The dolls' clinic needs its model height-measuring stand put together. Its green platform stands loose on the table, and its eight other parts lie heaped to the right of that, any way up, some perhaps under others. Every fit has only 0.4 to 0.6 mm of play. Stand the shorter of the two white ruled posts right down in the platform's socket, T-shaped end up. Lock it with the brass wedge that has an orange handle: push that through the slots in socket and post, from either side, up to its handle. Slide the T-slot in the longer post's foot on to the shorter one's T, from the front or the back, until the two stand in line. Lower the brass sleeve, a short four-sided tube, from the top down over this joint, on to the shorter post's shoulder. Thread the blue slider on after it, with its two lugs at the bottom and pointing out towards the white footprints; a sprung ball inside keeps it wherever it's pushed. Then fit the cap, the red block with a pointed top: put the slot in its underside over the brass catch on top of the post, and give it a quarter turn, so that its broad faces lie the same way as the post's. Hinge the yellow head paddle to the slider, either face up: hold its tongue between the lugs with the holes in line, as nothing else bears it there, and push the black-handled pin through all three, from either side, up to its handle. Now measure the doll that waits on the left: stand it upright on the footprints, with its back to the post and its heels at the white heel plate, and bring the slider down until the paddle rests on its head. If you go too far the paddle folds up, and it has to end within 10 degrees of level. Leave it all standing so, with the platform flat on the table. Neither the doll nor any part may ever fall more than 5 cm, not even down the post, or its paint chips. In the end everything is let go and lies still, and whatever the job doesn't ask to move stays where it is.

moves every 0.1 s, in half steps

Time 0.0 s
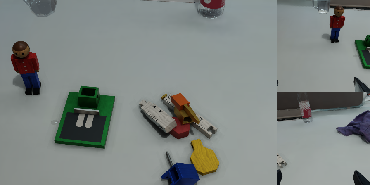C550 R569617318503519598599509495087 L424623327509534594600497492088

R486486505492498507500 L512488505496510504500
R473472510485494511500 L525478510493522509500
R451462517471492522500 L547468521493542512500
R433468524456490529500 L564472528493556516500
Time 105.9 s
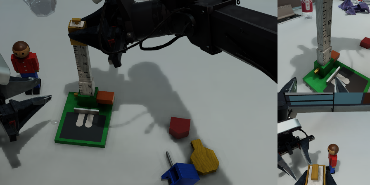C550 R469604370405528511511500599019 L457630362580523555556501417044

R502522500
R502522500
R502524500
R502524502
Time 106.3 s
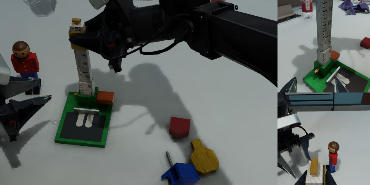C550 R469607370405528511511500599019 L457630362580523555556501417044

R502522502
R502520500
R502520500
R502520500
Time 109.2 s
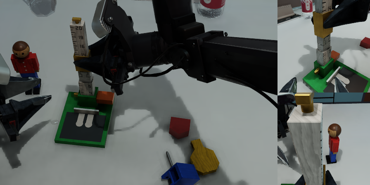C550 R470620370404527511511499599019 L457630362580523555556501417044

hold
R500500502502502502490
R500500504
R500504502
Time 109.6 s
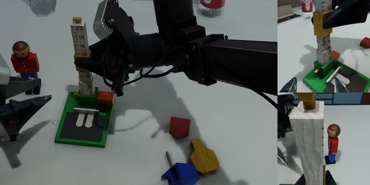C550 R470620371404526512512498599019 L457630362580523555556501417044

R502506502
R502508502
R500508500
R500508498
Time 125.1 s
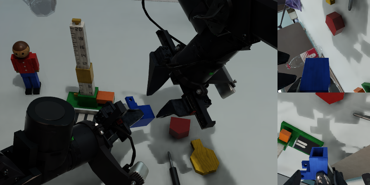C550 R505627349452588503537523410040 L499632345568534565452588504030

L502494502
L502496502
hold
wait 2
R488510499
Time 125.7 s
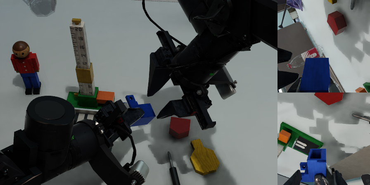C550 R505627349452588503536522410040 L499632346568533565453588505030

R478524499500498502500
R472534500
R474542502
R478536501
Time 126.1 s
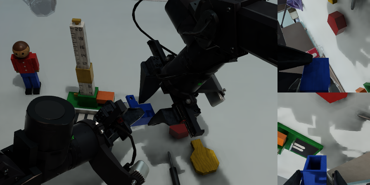C550 R501633349452588503537523410040 L499632346568533565453588505030

R482526503
R490516503
R496510500
R498508500
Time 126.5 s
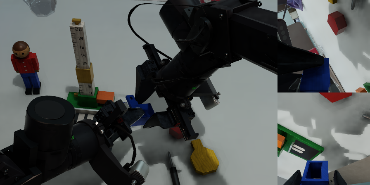C550 R500634349451587503537523410040 L499632346568533565453588505030

R498506500
R498506500
R498506500
R498504500
hold
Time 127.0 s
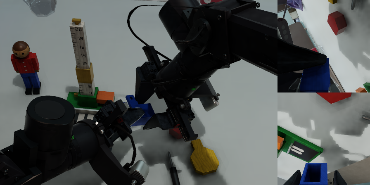C550 R500635349452588502537523410040 L499632346568533565453588505030

R498500500500500500460
R500500500500500500460
R500500498500498500474
R500500496500498500474
R500500496500498500474
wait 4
L500500500500500500515
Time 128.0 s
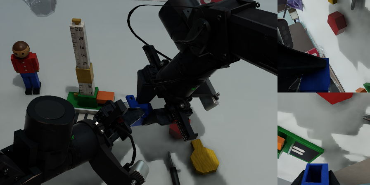C550 R500635349452588503537523410026 L499632346568533565453588505031

L500498500500500500515
L500498500502500500512
R500496506
R500496506 L498504498
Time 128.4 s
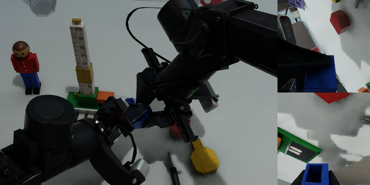C550 R500636348452588501538522410026 L499631346568532566454588506043

R500496506 L498506498
R498496504 L498504498
R498496504 L485496485
R498496504 L470490474
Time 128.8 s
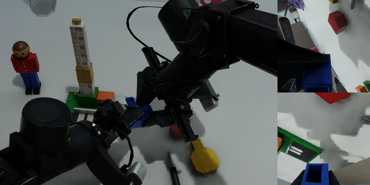C550 R500636349452588502538523410026 L498631344568532565453588506043

L458480473491496491500
L450476473483490479500
L443472490463482454500
L440472502448474433500
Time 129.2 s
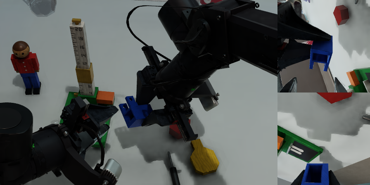C550 R500635349452588502538523410026 L487625341568529568471595489043

R503484512502498502490 L441470516439472418500
R508466524506494504490 L447466523436472410500
R512440537514486507490 L452466531436474404500
R519428547518482507490 L456466535435478402500
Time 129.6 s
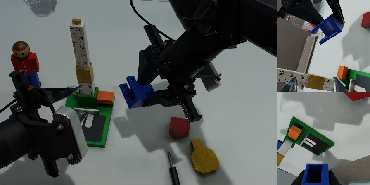C550 R501625355448585507540531414026 L476619347566518573529583453043

R515406553529470512490 L461468541435482402500
R511394551539462513490 L465470546435486402500
R499386546553450517490 L475470552442490410500
R489384543565444518490 L481470553448494417500
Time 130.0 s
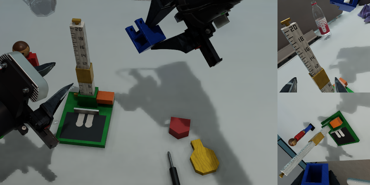C550 R502602368436575518552559438026 L469613357565508576570531436043

R470392536575438517490 L495476546462498436500
R462402533581438515490 L502484538473500454500
R452414527587438512490 L505490520484502475500
R446422526591440512490 L502496506493502488500
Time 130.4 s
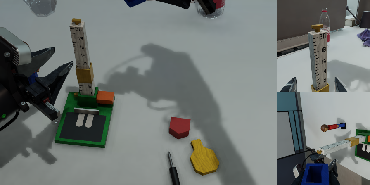C550 R495582374421556525557582497026 L468611364565503576576502435043

R437432520595442514490
R433442516597444514490
R431460513599448514490
R429476511601452513490
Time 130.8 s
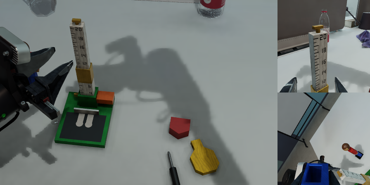C550 R482572377409534522540569560026 L468611364566503576576501434043

R430510505603456515490
R432534498605460515490
R451552491585472514490
R469552486569480514490
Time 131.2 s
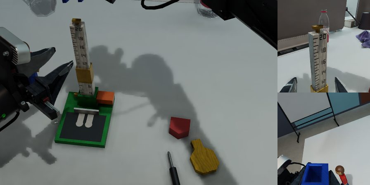C550 R471582375402516514518529594026 L468611364566503575575501434043

R485544491543490509490
R494524496526496506490
R496508498514498503490
R498502498508500501490
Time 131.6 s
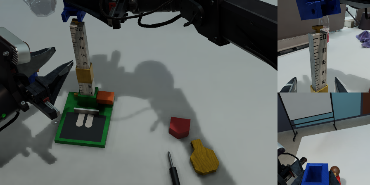C550 R470587374402512513515517598026 L468611364566503575575501434043

hold
hold
R496496500
R496496500
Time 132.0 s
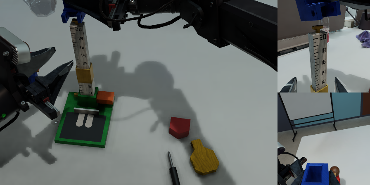C550 R470588373401511513514516598026 L468611364566503575575501434043

hold
hold
hold
hold
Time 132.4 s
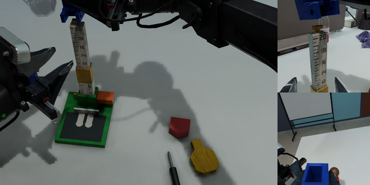C550 R470587373401511513515515598026 L468611364566503575575501434043

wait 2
L506498500500488500500
L510498499500476500500
L510500499500462500500
L508498501500454498500
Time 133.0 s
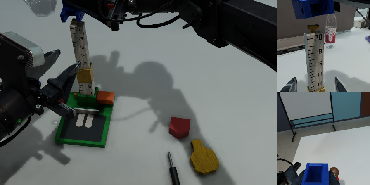C550 R470587373401511513515515598026 L471611363554503584584501446043

L506496506502450498500
L505498512500448500500
L503500520500448500500
L503502522498450502500
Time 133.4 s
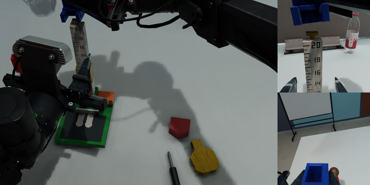C550 R470587373401511513515515598026 L474610366526501597597500474043

L500504532498462502500
L499504540498474502500
L496508534498486504500
L498508526498494504500
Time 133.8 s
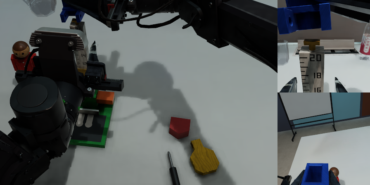C550 R470587373401511513515515598026 L475610372512501599599499488043

L497506514
L498504504
L500504500
L502504500
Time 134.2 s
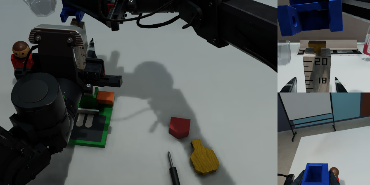C550 R470587373401511513515515598026 L474610374511501599599500489043

hold
hold
hold
hold
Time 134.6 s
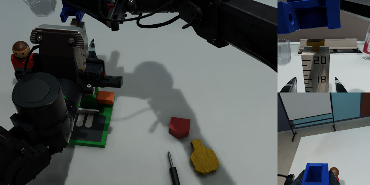C550 R470587373401511513515515598026 L474610374511502599599501489043

R500502498 L500500498500500500474
R500504496 L500500500500500500474
R498506494500498500490 L500500500500500500485
R498504494 L498500500500498500495
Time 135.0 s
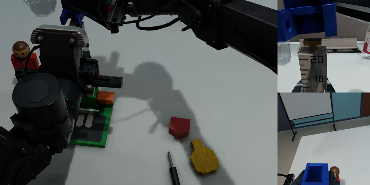C550 R469588373401511513514515598026 L475611374511502599599501489022

R500504494 L498500500500498500495
R500510496 L500500500500500500495
R500510496 L500500500500500500505
R500510498
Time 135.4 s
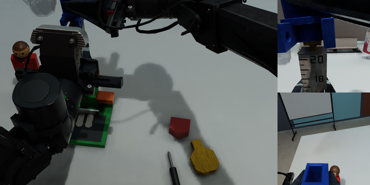C550 R469590373401511513514514598026 L475611374511502599599501489022

R500514498
R500516498
R500514498
R500510500
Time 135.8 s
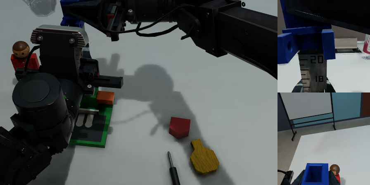C550 R469591373401511513514514598026 L475611374511502599599501489022

R500506500
R500506498
R500506498
R500506498
R500504498
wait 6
R500502500
R500502502
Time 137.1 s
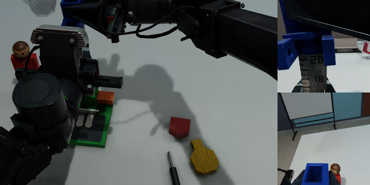C550 R469592372401511512514514598026 L475611374511502599599501489022

R498502502
R498504502
R498504502
R498506502
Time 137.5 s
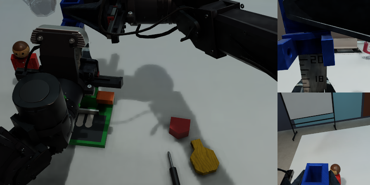C550 R469592372401510512513514598026 L475611374511502599599501489022

R498506502
R498506502
R498508500
R498508500
R498508498
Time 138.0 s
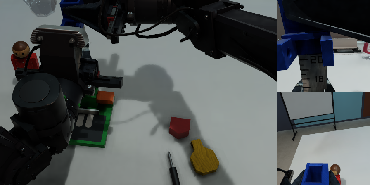C550 R469592372401510512513513598026 L475611374511502599599501489022

R498508496
R498508494
R498508494
R497510492498500496490
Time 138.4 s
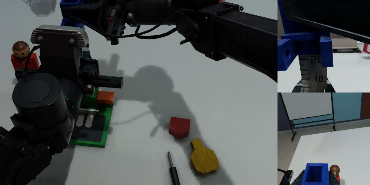C550 R469592372401509513514512598026 L475611374511502599599501489022

R497510492502500496490
R497510492506500496490
R497512490508500495490
R497512490510498495490
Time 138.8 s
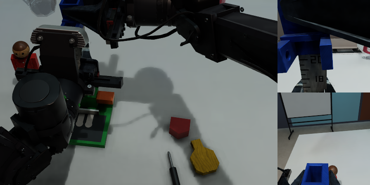C550 R469592371401509513514505599026 L475611374511502599599501489022

R497512492508498495490
R497512492508498495490
R498512494
R500512496
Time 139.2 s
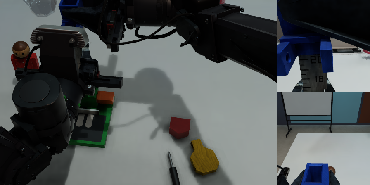C550 R469591371401509513513498599026 L475611374511502599599501489022

R502514496
R504512498
R508514497496502496490
R510514497496502496490
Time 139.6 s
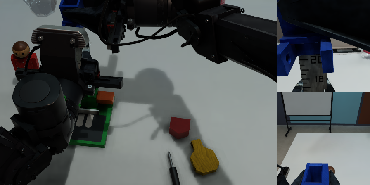C550 R469592370401509513513497599026 L475611373511502599599501489022

R508514495494500496490
R504510496494502496490
R502502496
R502500494
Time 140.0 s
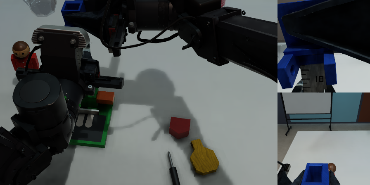C550 R470593370401511514513498599026 L475611373512502599599502488022

R502502496498500502490
R502504498498498504490
R502504498498498506490
R502504500499498508490
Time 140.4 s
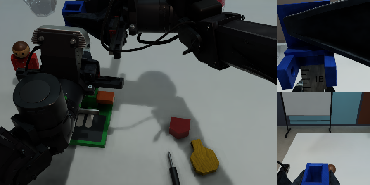C550 R470593370401507514513497599026 L475611373511502599599501489022

R502504500497496508490
R500502500496492506490
R500500500498498506490
R500502502498504504490
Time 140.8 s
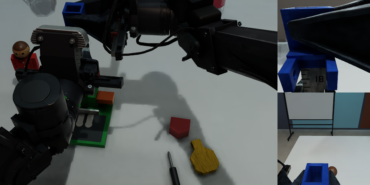C550 R470594370401504511511498599026 L475611373511502599599501489022

R502500502498508504490
R500498502498510504490
R500494502500504504490
R500494502500498504490
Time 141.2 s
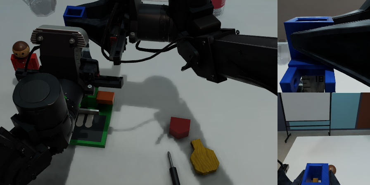C550 R470596370401502514514499599026 L475611374511502599599501489022

R500494500
R500494500
R500492500
R500492500
R500492500
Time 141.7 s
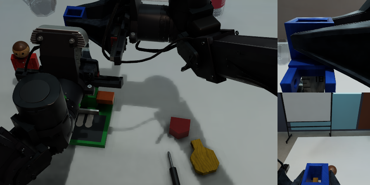C550 R470596370401501514514499599026 L475611374511502599599501489022

R502494500
R500494500
R500496500
hold
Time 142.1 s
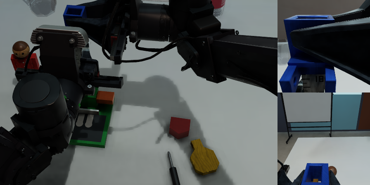C550 R470595370401501513513499599026 L475611374511502599599501489022

hold
hold
L500500500500500500523
L500500500500500500523
L500500500500500500514
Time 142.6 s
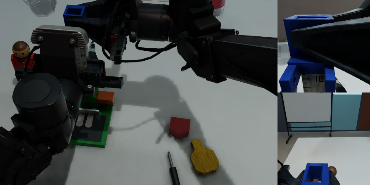C550 R470595370401501513513499599026 L475611374511502599599501489043

hold
hold
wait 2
L497500480
L495500460
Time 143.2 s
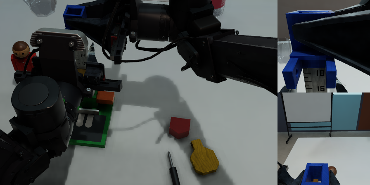C550 R470595370401501513513499599026 L474612371511503599599502489044

L487498447500510500500
L479496447502520500500
L465498460502542504500
L454500473502562506500
